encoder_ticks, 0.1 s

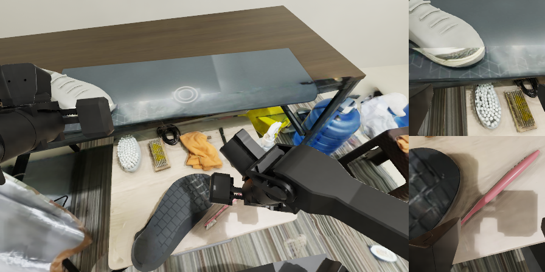R joints 34 72 52 -57 5 47, 208 -108 96, 23 5 -97, -22 -97 -10, 67. L joints 0 69 74 -44 1 0, 351 229 283, 78 -1 -63, -1 -100 1, 86. Camera 60 17 576, 58 -9 -81, -14 -99 1
2433,2867,2634,1403,2106,2583,67,2048,2838,2892,1549,2056,2047,86

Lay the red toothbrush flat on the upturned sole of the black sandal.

2415,2927,2644,1427,2078,2815,68,2048,2838,2892,1548,2056,2047,86
